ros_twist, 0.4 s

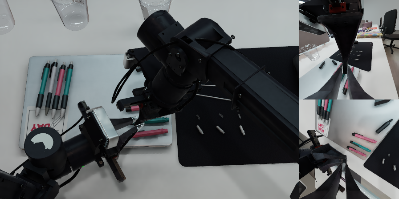R 315 23 130, -9 39 -92, 37 -84 -40, 9. L 311 43 103, 49 -87 -9, -87 -47 -13, 12. Camera -3 4 849, 44 1 -90, -1 -100 -2

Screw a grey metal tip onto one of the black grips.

right_twist: {linear: {x: 0.000, y: -0.001, z: 0.005}, angular: {x: -0.16, y: 0.82, z: -1.83}}
right_gripper: {position: 0.000}
left_twist: {linear: {x: 0.001, y: 0.001, z: 0.000}, angular: {x: 0.00, y: 0.00, z: 0.00}}
left_gripper: {position: 0.000}
